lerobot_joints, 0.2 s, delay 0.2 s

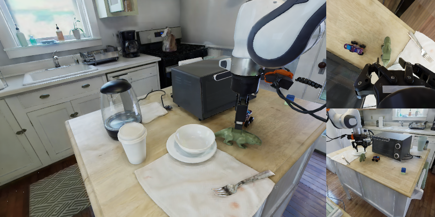R joints -3 12 2 -133 -3 145 -26, 522 -1 92, -1 -1 -100, -48 87 -1, 73. Camera 297 468 413, 71 -52 -47, -62 -78 -8
{"j1.pos": -2.6, "j2.pos": 12.0, "j3.pos": 2.5, "j4.pos": -132.8, "j5.pos": -3.2, "j6.pos": 145.4, "j7.pos": -25.5, "grip.pos": 82}

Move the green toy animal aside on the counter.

{"j1.pos": -3.1, "j2.pos": 19.4, "j3.pos": 2.7, "j4.pos": -131.7, "j5.pos": -2.7, "j6.pos": 151.7, "j7.pos": -24.0, "grip.pos": 82}
